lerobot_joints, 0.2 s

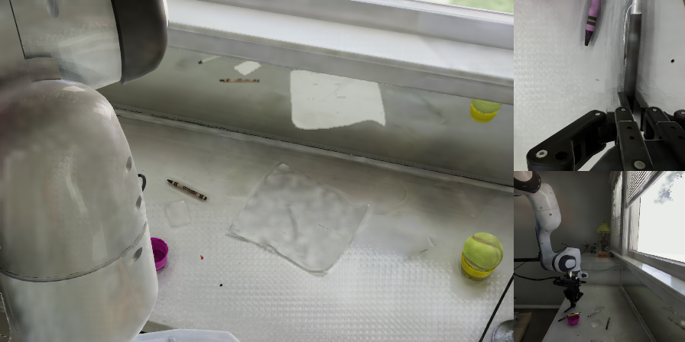R joints 12 16 16 -147 -18 162 -5, 378 229 18, 1 -1 -100, -77 63 -2, 11. Camera -192 -139 873, 67 4 -74, 6 -100 0
{"j1.pos": 12.3, "j2.pos": 15.5, "j3.pos": 15.9, "j4.pos": -147.2, "j5.pos": -18.4, "j6.pos": 161.7, "j7.pos": -4.7, "grip.pos": 12}

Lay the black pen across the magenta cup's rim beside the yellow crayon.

{"j1.pos": 7.5, "j2.pos": 7.0, "j3.pos": 19.3, "j4.pos": -149.8, "j5.pos": -8.8, "j6.pos": 156.2, "j7.pos": -8.4, "grip.pos": 0}
